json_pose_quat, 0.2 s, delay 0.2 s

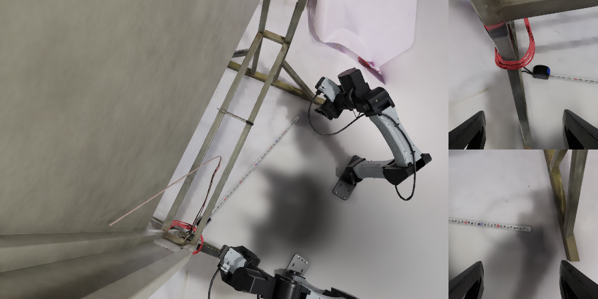R 285 -338 278, 49 -1 -87, -1 -100 1, 64. L 273 304 348, 66 6 -75, 3 -100 -6, 65. Camera 334 236 1385, 13 -20 -97, -83 -56 0
{"right": {"position": [0.285, -0.338, 0.278], "rotation": [0.004, 0.967, -0.006, 0.255], "gripper": 0.064}, "left": {"position": [0.273, 0.304, 0.348], "rotation": [0.033, -0.935, -0.003, -0.353], "gripper": 0.065}}

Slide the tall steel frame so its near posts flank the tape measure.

{"right": {"position": [0.306, -0.381, 0.243], "rotation": [-0.011, 0.963, 0.030, 0.268]}, "left": {"position": [0.279, 0.311, 0.391], "rotation": [0.031, -0.886, -0.015, -0.462], "gripper": 0.064}}
